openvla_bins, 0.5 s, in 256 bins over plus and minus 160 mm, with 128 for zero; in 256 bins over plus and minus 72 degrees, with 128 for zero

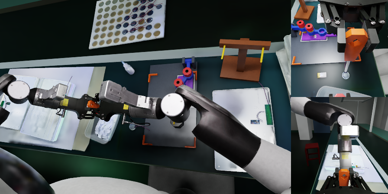R -159 22 618, -93 -4 37, 15 -95 27, 22. L -174 47 762, 86 24 46, -11 95 -29, 30. Camera 773, -34 -31 -89

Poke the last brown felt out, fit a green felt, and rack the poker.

129 128 129 128 128 128 0 111 135 138 127 126 123 0
